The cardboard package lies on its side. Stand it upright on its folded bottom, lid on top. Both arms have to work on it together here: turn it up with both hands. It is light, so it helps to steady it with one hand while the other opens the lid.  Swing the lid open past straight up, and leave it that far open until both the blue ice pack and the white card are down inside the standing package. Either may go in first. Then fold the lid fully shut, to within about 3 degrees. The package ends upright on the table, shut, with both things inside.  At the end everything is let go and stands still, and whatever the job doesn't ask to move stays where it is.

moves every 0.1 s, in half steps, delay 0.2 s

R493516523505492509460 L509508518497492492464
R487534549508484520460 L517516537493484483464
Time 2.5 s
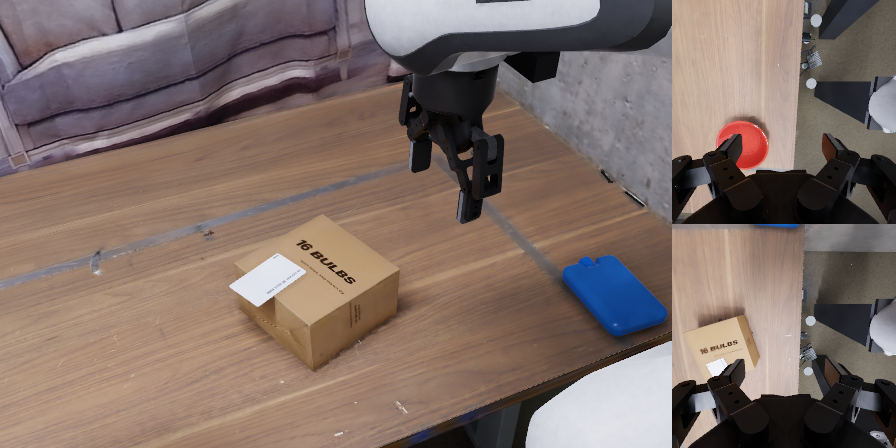C539 R526628418500600501544501410085e577543310 L412627362501600503547503412085e465544254

R485542555509480522460 L521520544492480480465
R481560562507476526460 L527528560488478474480
R474568567507474528460 L529534568484476470500
R473562560506476525460 L529532565484478472500
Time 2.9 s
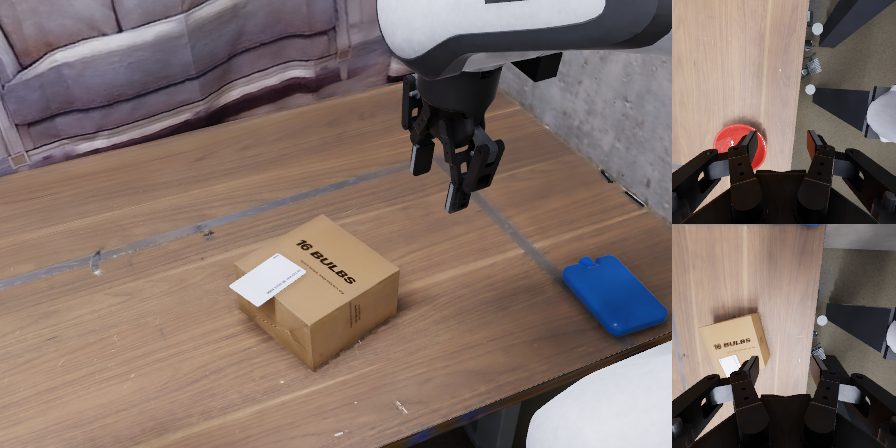C539 R526629424493599507549510413050e577543312 L414627365505600504552500415051e463543257

R473566565507476528469 L529534568482476469500
R473566569508474529483 L532534571483474467500
R477556558507476526495 L530528561484476472500
R481560557509474527500 L532530567484474470500
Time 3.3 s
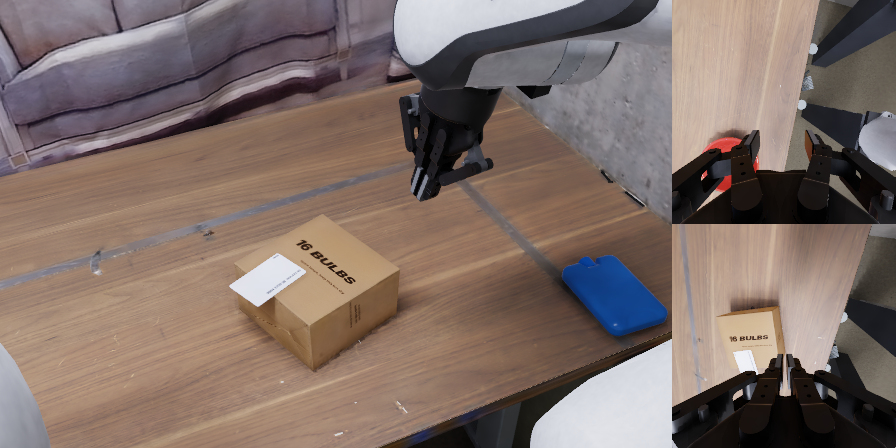C539 R523637434478597510557521420003e578540322 L417631373517599501561490421049e458538268

R480562559512472530500 L537530571481472466500
R484560561515468534500 L541534580481468462500
R490562562517466535499 L540538586480466459500
R497560556517466533499 L539540590480466459500
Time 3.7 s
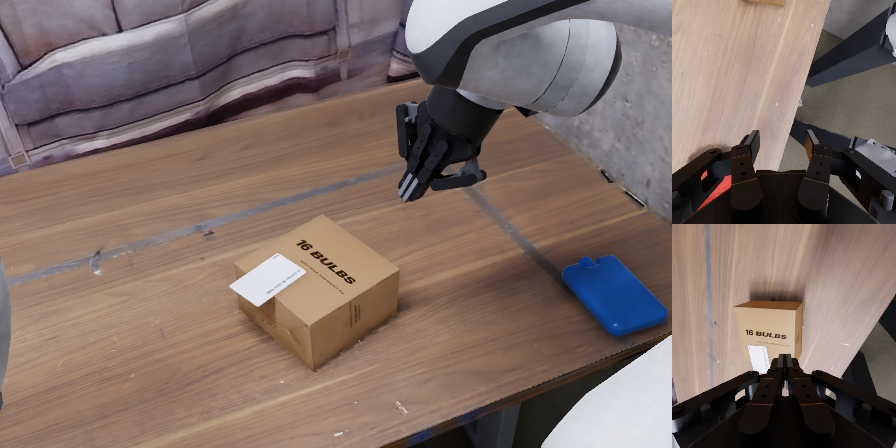C539 R520645443458590512563538432001e578538335 L422635382532595498569476432049e451536281

R500556555517466533499 L537542589478466458500
R503550548518468531499 L537542589480466459500
R504548542518466531499 L537540589480466459500
R507544537518466531499 L538542587480466459500
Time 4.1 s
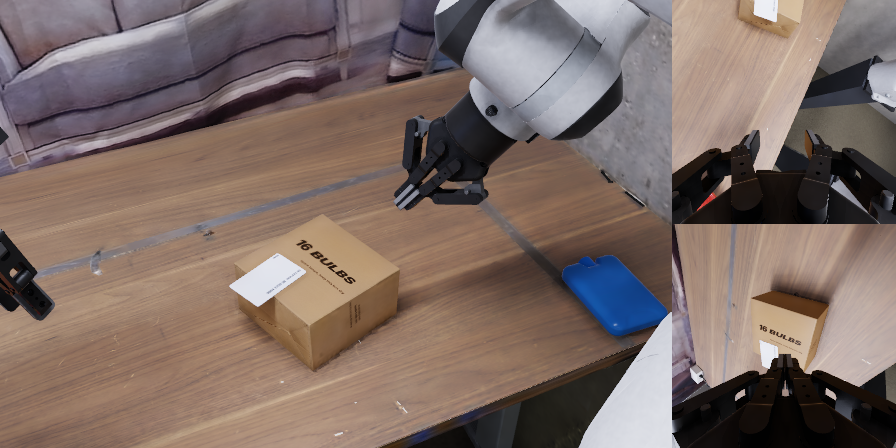C539 R520652448441580511563554445001e578538346 L427640392547588499573460445049e446536294

R510544534518466531499 L539542585480468459500
R516546532519466529499 L540544586480468459500
R519550529520466527499 L540546586480466459500
R523554527521464526499 L543548585480466459500
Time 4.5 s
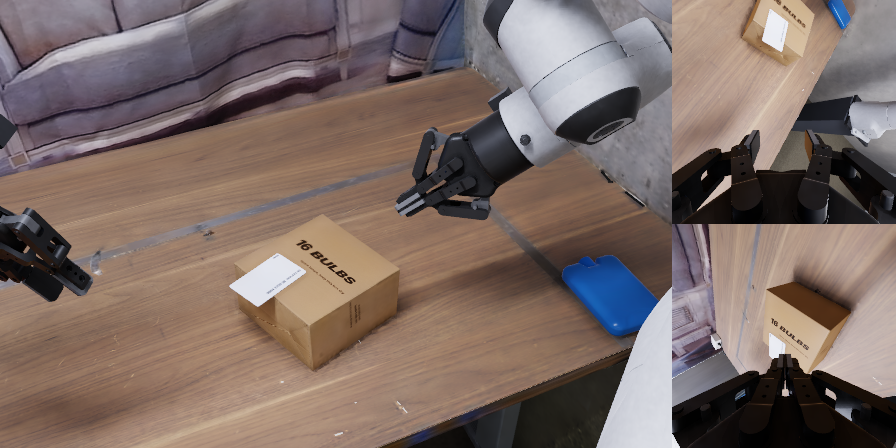C539 R520656451421562506556574463001e566539360 L433646405564577503572441463049e439540309

R527560522519464525499 L545550586482466460500
R529562518518466527499 L548554584482468460500
R526562515517466528499 L550556584482468460500
R516548512512476521499 L538542563485478471500
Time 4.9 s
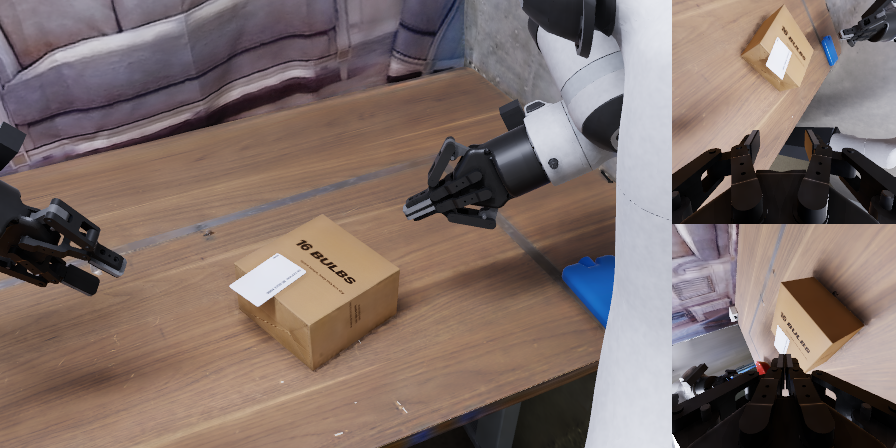C539 R524660453412548497547586481001e549545375 L439652416576564510565427480049e435544320

R514542513511476523499 L540546564485478471500
R512534512514474527499 L542546569486474469500
R507524512513478524499 L535536557488478474500
R514528513513478524499 L536542558488480474500
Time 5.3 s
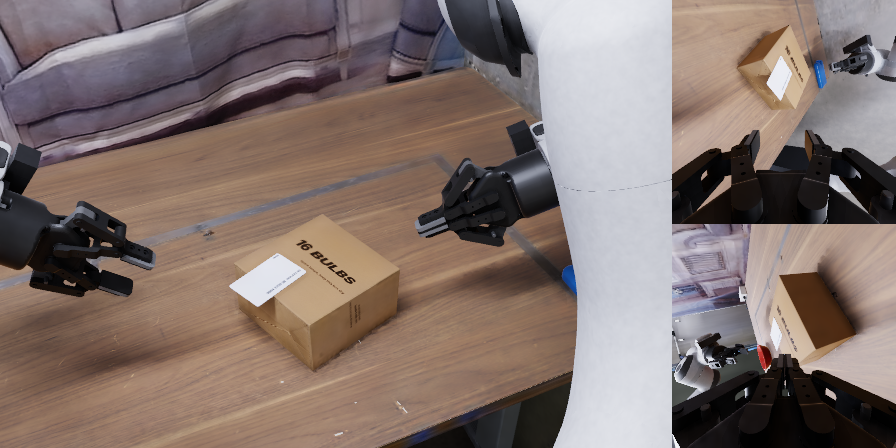C539 R526665453408537488538592492001e543555390 L445658424583554516555417492049e432550328

R515532510511478523499 L532544558489478477500
R514530507511478523499 L531542560489478477500
R512528503507482517499 L524536547491484482500
R511526501506484514499 L521534544492486485500
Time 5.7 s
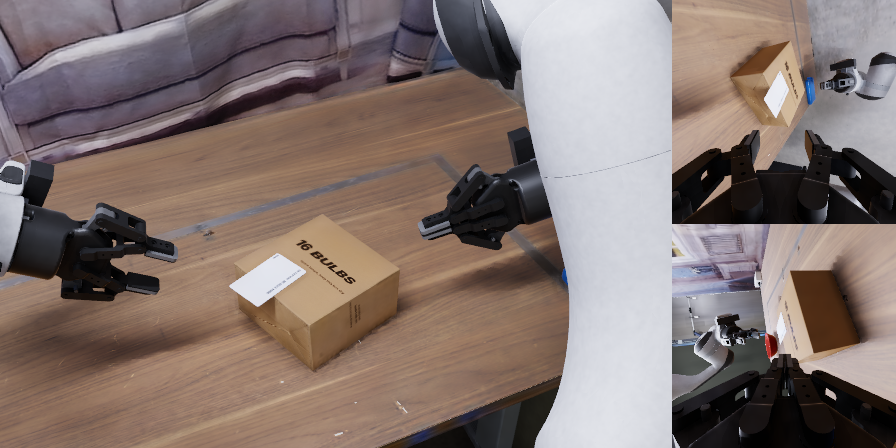C539 R528667454405526481527596501001e544563399 L450663430587545523546411501049e430554334

R510522498505484513499 L518530540494486486500
R508516497505484513499 L517526539494486486500
R511514496506484512499 L516526536493486488500
R511516496506486510499 L515526534494488488500
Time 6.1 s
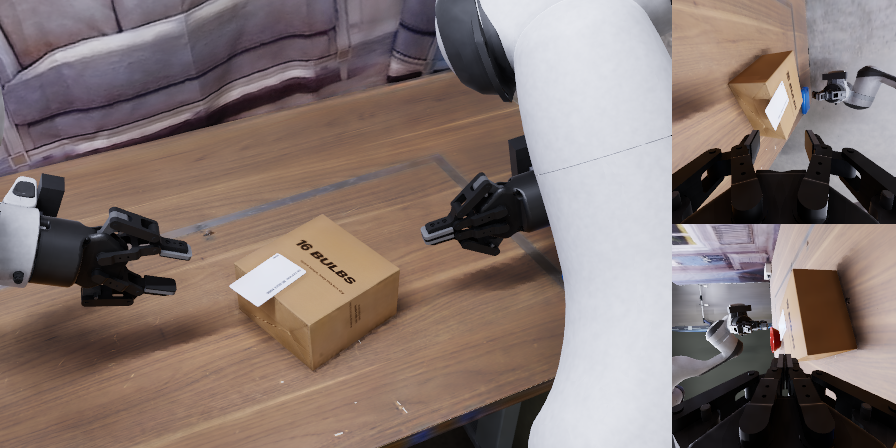C539 R529670454405521477521598504001e546568404 L453666434588541526541409505049e429557337

R512516494505486509499 L513524533494490490500
R512514494505488509499 L512522530494490490500
R512514494504488511499 L512522530494490490500
R509514495503488508499 L510520529495490491500
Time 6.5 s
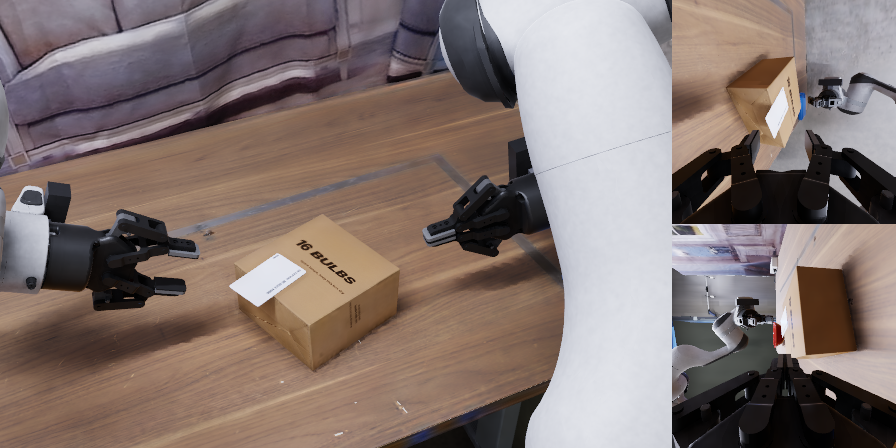C539 R530670455405518473516598508001e547572407 L455668436588537528536407509049e428559340

R509512495502490505499 L508518524497492492500
R507512495500492504499 L506516521498494495500
R505510494501494503499 L503514517498496495500
R505508494501494503499 L503512517497496496500
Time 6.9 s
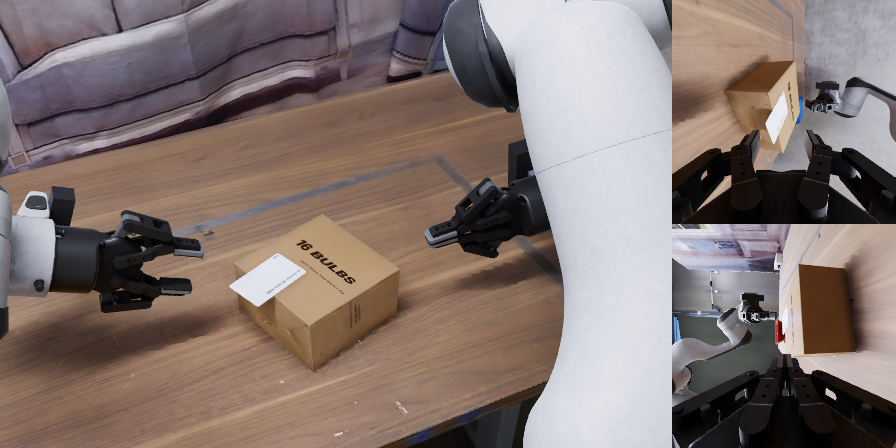C539 R530671455405516471514599509001e548574409 L456669438589536530534407510049e428560341

R505508494 L503510517499496497500
R504506497 L502510514
R503504499 L502508510
L500506504
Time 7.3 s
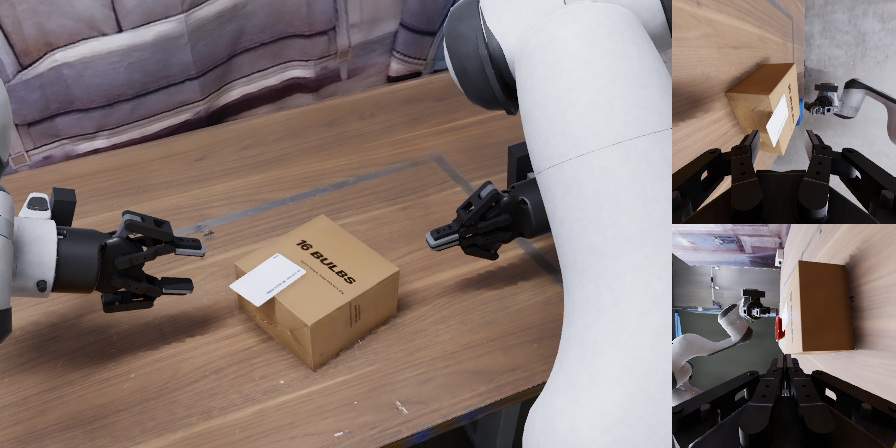C539 R531672454406515469512599510001e548575410 L456670439588535531533406511049e427561342

hold
hold
L498496499
L498496499
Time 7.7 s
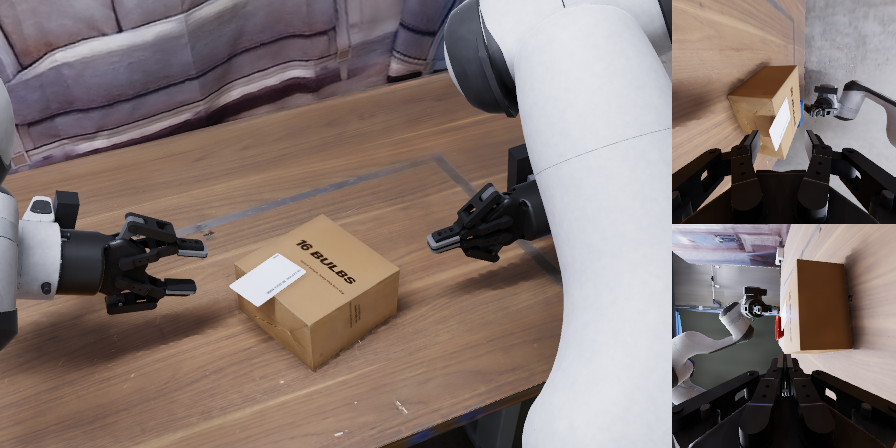C539 R531673454406515469512599510001e548576410 L456672440588534531533406511049e427563343

L499496497
L499496497
L499496497
L499496497
L501496498
L502496496
L520512481503498488500
L538528463508498475500
L536530462509498478500
L547540458510500474500
L549538464513500473500
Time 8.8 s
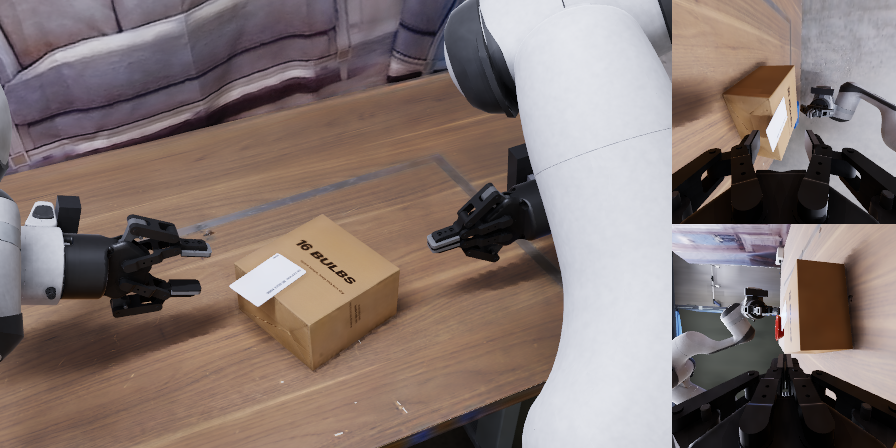C539 R531673454406515469512599510001e548576410 L458672439589530533528405511049e426563343

L542526474511500477500
L541518489511502483500
L538508500508500488500
L537500507508500493500
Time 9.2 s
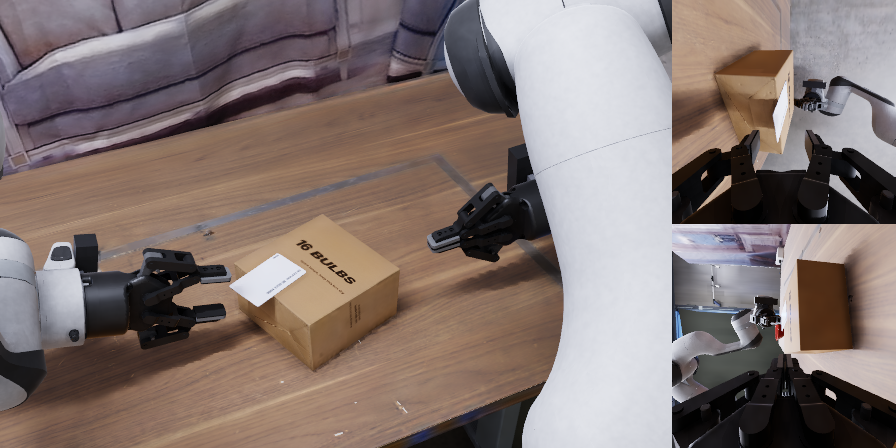C539 R531673454406515469512599510001e548576410 L466677434592518534516402508049e424567346

L528498507507502495500
L524502505506502496500
L522508506506502496500
L521510508505500498500
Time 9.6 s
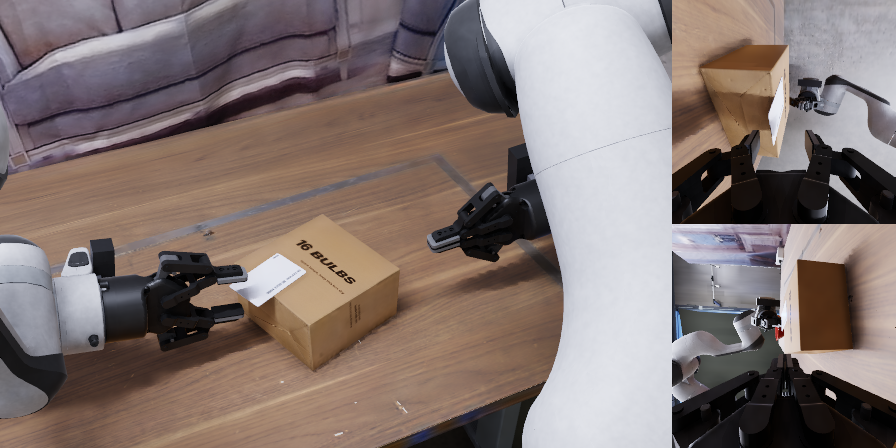C539 R531672454406515469512599510001e548576410 L470676435593515535513401507049e424568346

L522512509
L524512510
L524514510505502498500
L521516508
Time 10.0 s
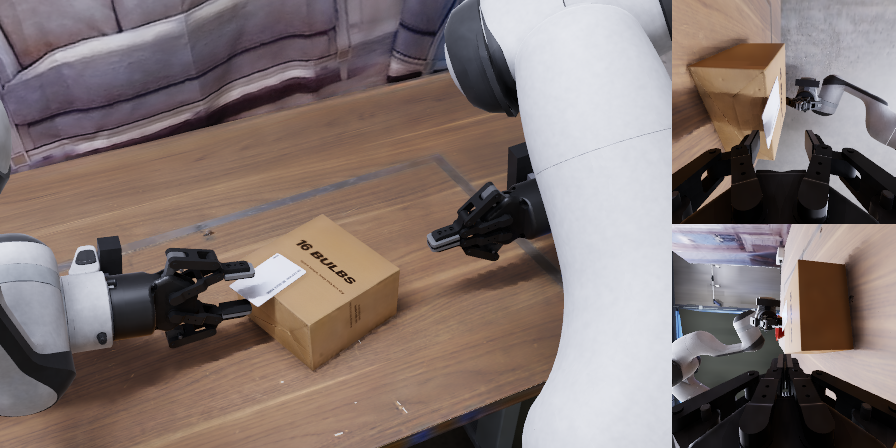C539 R531672454406515469512599510001e548576410 L473675436593513535512401507049e424568347

L514518507
L508518506
L506518505
L506516505
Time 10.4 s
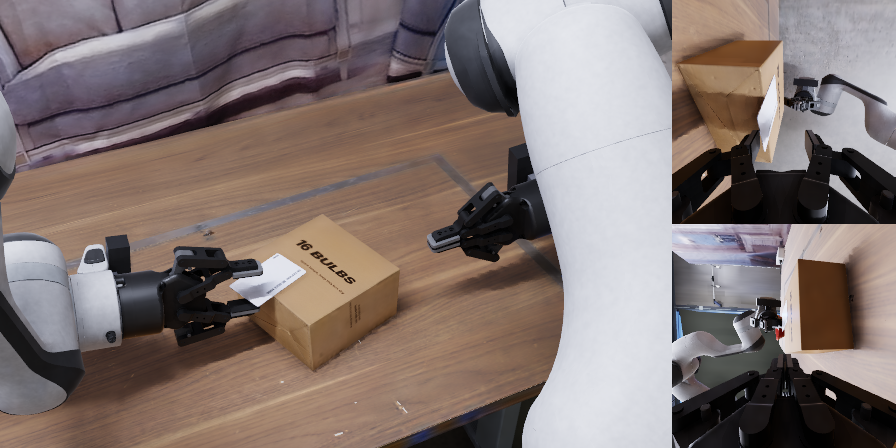C539 R531672454406514469512599510001e549576410 L474675436593512534511401507049e425569347

L505516504
L504512502
L501506503
hold
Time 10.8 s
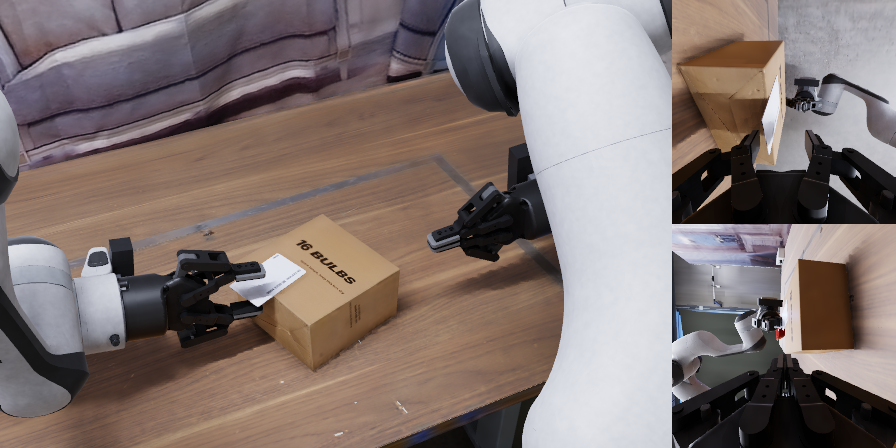C539 R531672454406514469512599510001e549576410 L475677437593512534511401505049e425570348

L496498500
L496496498
L499494497
L500494496
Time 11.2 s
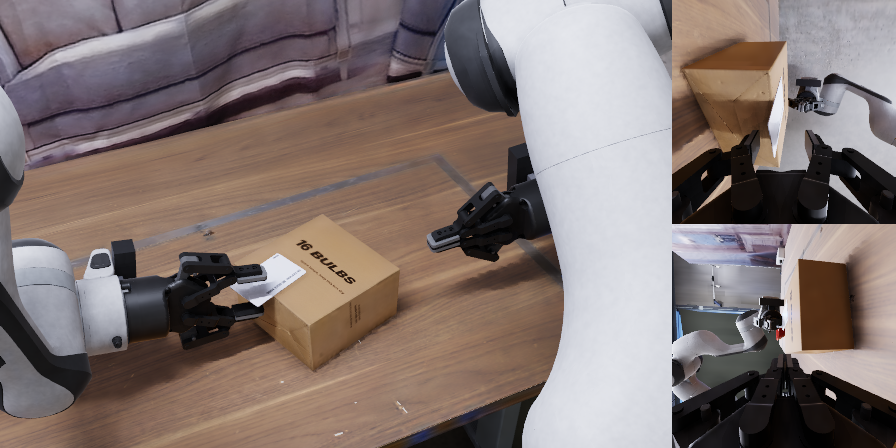C539 R531672454406514469512599510001e548576410 L475678437593512535512401504049e425571349

L502494496
L502494496
L502494496
L500496496
L500496496
L500496496
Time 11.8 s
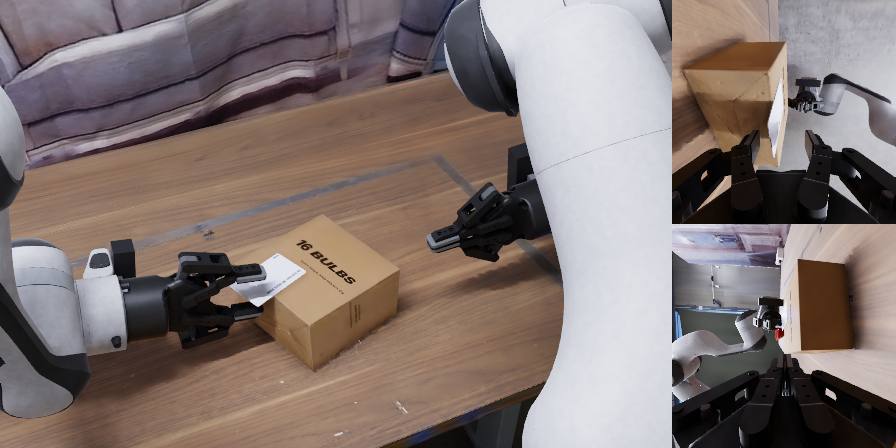C539 R531672454406515469512599510001e548576410 L475678437593512534511401504049e425571349

L499498497499500502460
L499498497499500502460
L499498497499500502460
L500498496499500502466
